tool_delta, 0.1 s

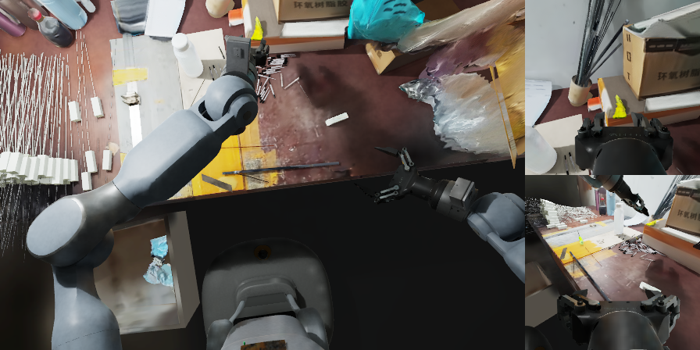R 262 793 101, -72 56 42, 50 0 86, 103. L -19 766 419, 11 63 77, 99 -1 -13, 50. Camera 1646, 1 100 10, 100 -1 0

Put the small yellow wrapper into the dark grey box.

R500500500500500500501 L497507516501499500511
